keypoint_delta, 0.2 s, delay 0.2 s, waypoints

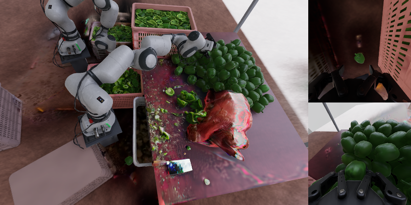R 517 798 918, 62 70 36, 38 13 -91, 61. L -372 1159 1054, -22 98 -1, 1 -1 -100, 89. Camera 1302, 8 88 47, 100 -9 0

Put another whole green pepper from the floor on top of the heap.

R497524506515503466486493539 L501501500500500496499499505
